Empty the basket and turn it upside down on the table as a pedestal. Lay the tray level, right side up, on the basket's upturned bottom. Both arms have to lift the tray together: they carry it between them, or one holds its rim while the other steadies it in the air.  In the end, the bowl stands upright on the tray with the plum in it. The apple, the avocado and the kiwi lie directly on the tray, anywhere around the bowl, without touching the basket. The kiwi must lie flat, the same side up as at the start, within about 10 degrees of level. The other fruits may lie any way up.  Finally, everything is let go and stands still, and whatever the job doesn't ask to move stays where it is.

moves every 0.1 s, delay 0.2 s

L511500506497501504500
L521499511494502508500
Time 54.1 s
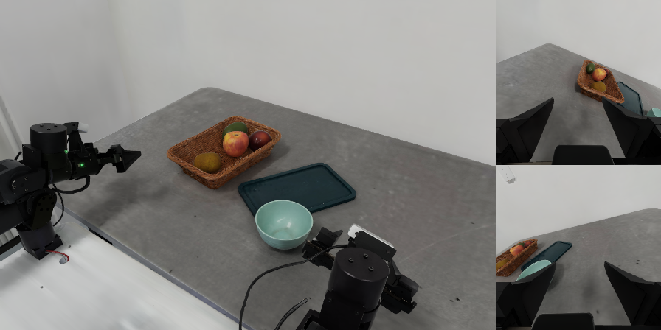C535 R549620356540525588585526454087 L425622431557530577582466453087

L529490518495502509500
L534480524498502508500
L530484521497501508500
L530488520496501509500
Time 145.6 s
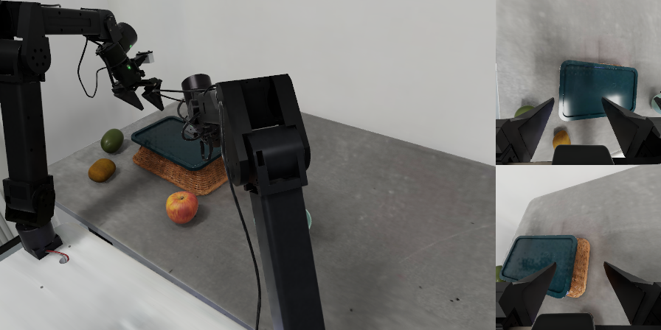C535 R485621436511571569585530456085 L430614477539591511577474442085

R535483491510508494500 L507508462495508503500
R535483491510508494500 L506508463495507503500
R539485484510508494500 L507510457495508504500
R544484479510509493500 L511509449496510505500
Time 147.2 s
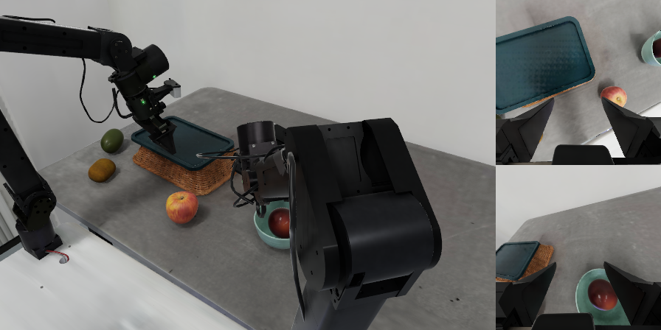C535 R517617402523553581586528457085 L449617434530595508551492414085

R531485484508507495500 L498510466496505507500
R531485483508507495500 L496510467497504508500
R535486477509508495500 L497510462498506508500
R539486472509509494500 L500511455498508508500
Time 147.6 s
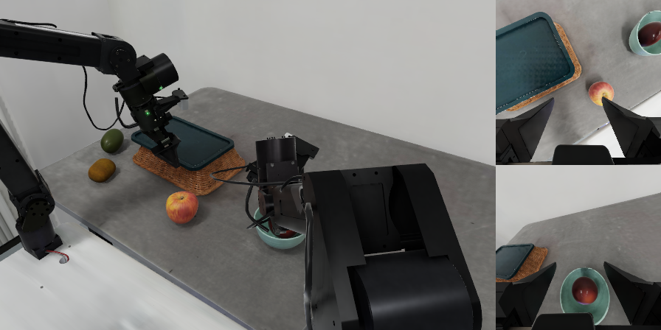C535 R524616394526548584586527458085 L454618423528596507543495410085

R530486482508507495500 L495510468497505508500
R530486481508507495500 L492509476497503508500
R534486476508507495500 L491509477498503508500
R538486471509508494500 L493509473498505508500
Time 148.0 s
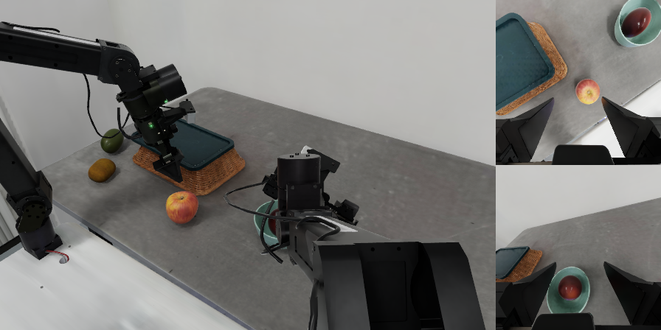C535 R532615386529543586586527458085 L458618412526596507535498406085

R529488480507507495500 L490509480497503508500
R528490479506507495500 L487508489497501508500
R530488477506507495500 L485506493497500507500
R530489476506508494500 L485506494497500507500
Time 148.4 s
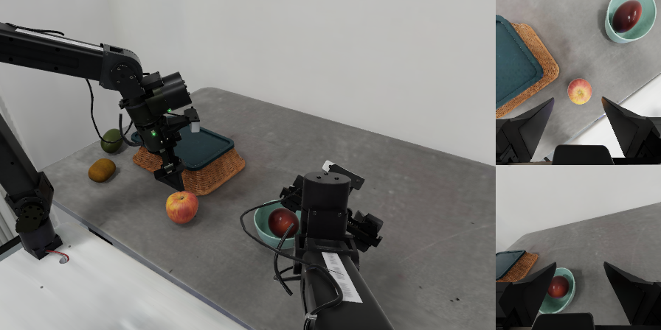C535 R540613378531536588586528458085 L460619406524597507530499405085

R526490480505507495500 L485506493497500507500
R522490485505506495500 L485506493497500507500
R520490487505506495500 L485507493497500506500
R519490488504506496500 L486507493497500506500
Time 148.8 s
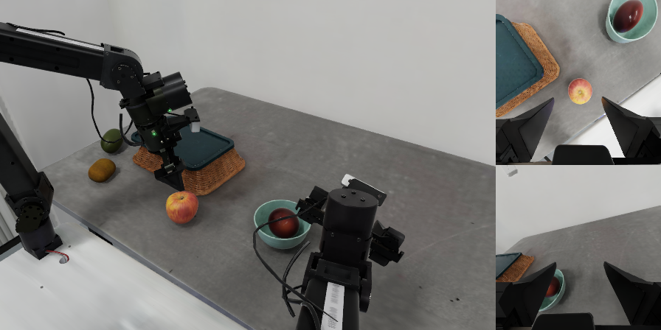C535 R546612371534533588586527457085 L460619406524597507531499405085

R519490489504507496500 L486507493497500506500
R518490489504507496500 L485507493497501507500
R517490490504507495500 L485507493497501507500
R517490490504507495500 L485507493497501507500
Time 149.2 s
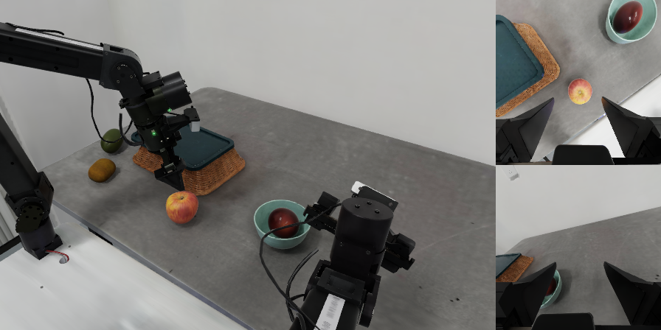C535 R549612368533531589586528458085 L460619406524597507531499405085

R517490490504507496500 L485507493497500507500
R517490491503507496500 L485507493497500507500
R514490493503507496500 L485507493497500507500
R513490495503507496500 L485507493497501507500
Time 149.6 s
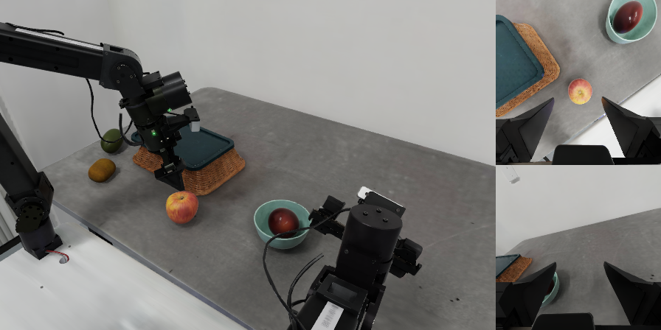C535 R551612366534529589586528458085 L460619406524597508531500405085

R513490496503507496500 L485507493497501507500
R513490496503507496500 L485507493497501507500
R513490496503507496500 L485507493496500507500
R513490496503507496500 L485507493496500507500
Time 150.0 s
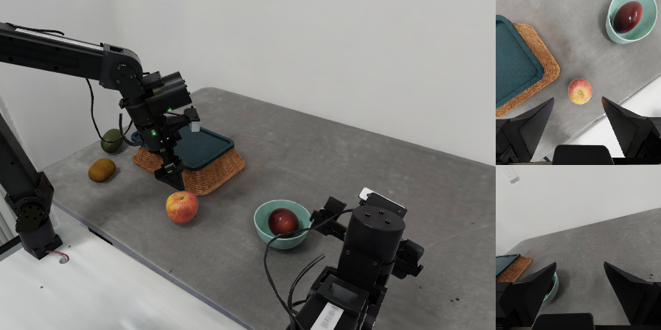C535 R551612365534529589586528458085 L460619406524597508531500405085

R513490495503507496500 L489506494497500505500
R513489495503507496500 L490505495498500504500
R513489496503507496500 L490505495498500504500
R513490496503507496500 L491505495497501504500
